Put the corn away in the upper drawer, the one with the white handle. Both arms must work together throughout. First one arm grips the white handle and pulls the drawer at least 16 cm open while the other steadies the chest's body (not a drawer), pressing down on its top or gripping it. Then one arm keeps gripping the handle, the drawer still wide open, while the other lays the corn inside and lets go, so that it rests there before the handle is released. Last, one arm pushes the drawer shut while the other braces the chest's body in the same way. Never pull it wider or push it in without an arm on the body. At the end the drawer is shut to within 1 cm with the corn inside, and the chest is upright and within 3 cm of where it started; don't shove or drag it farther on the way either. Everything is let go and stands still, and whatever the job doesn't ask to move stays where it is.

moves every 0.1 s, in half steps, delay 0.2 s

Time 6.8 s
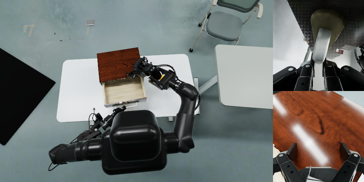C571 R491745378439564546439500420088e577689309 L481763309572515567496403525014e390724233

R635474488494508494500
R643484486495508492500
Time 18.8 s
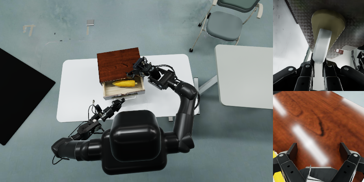C571 R488748380439564547439500421088e572689310 L479763328573515567496404526014e392727244

R502506497 L487498582
R502506497 L490498574
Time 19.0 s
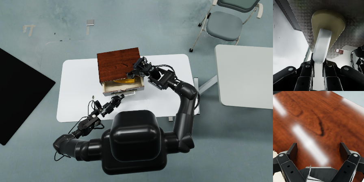C571 R488748380439564547439500421088e572689310 L478763334573515567496404526014e393728247

R502506497 L489498567
R502506497 L491498554
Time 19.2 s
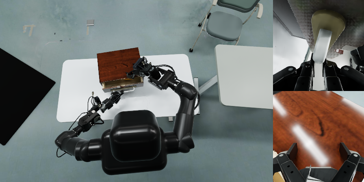C571 R488748380439564547439500421088e572689310 L477763341573515567496403526014e395729252

R502506497 L493498543
R502506497 L495498530
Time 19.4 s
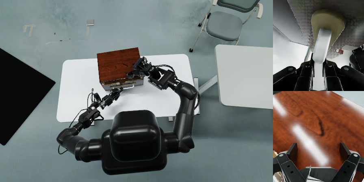C571 R488748380439564547439500421088e572689310 L476763347573515567496403526014e396729256

R502506497 L496498521
R502502497 L497498512
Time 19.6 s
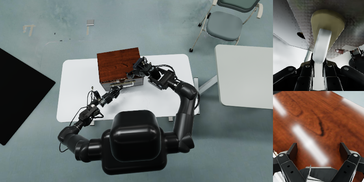C571 R488748380439564547439500421088e572689310 L475763350573515567496403525014e397729258

R502496497 L497498508
R501498498 L499498504
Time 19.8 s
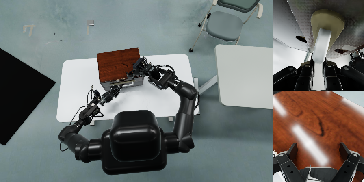C571 R488748380439564547439500421088e572689310 L475763352573515567496403525014e398730259

L499498504
L499498504
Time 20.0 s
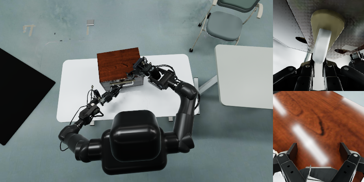C571 R488748379439564547439500421088e572689310 L475763352573515567496403525014e398730259

L498498503
hold
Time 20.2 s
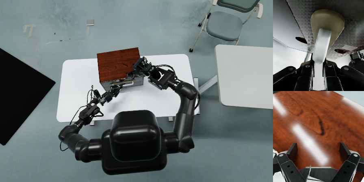C571 R488748379439564547439500421088e572688310 L475763352573515567496403525014e398730259

hold
L499498502500500500531
L499500502500500500531
L500502500499500502525
L499514494496500502507
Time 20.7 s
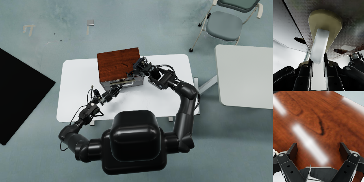C571 R488748379440565547439500421088e572688310 L475762353573514567495403525028e398730259

R501482498 L490508482
R504466498 L481506471
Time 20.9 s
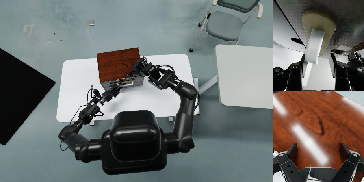C571 R488748379440565547439500421088e572688310 L475762353573514567496403525043e398729259

R515444491 L467500452499500502540
R526434486 L458498439499500502540
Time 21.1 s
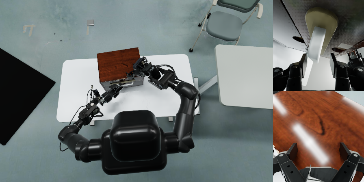C571 R488747379440565546439500421088e573687310 L474762351573514567495403525043e397729258

R533438483 L457500441498500503532
R534448481 L461502446498500503514
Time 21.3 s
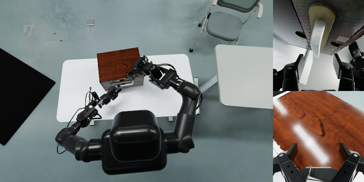C571 R490742377439565546439499420088e576685309 L471761346573513567495403525065e394727254

R530464484 L470502459
R525472488 L479504467
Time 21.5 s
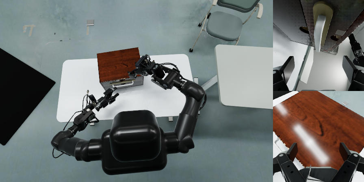C571 R493736375439565546439500420088e579681307 L468760341573514567496403525085e391724250

R513486494 L488502482
R506492499 L494502494
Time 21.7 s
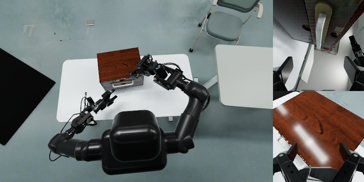C571 R496733373439565546439500421088e583679306 L465760336573514567496403525087e388722246

R500498500
hold
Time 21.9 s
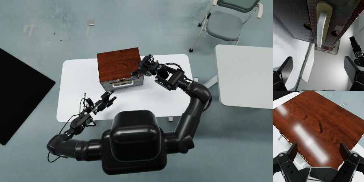C571 R497732373439565546439500421088e584679305 L464760336573515567496403525087e388721246

hold
hold
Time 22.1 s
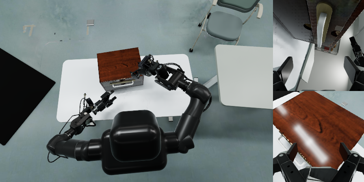C571 R497732373439565546439500421088e584679305 L464760336573515567496403525087e388721246

hold
hold
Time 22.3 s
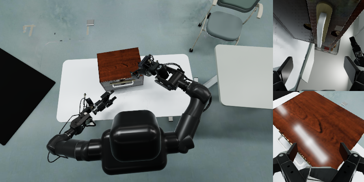C571 R497732373440565546439500421088e584679305 L464760336573515567496403525087e388721246

hold
hold
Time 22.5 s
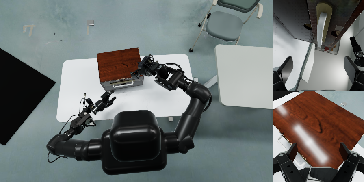C571 R497732373439565546439500421088e584679305 L464760336573515567496403525087e388721246

hold
hold
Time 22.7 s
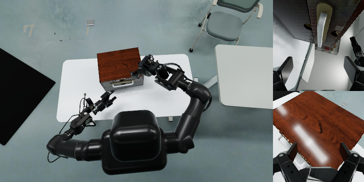C571 R497732373439565547439500421088e584679305 L464760336573515567496403525087e388721246

hold
hold
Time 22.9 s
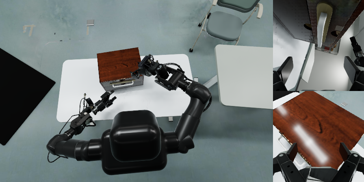C571 R497732373439565547439500421088e584679305 L464760336573515567496403525087e388721246

hold
hold
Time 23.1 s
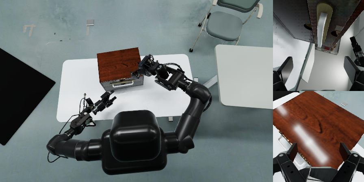C571 R497732373439565547439500421088e584679305 L464760336573515567496403525087e388721246

done
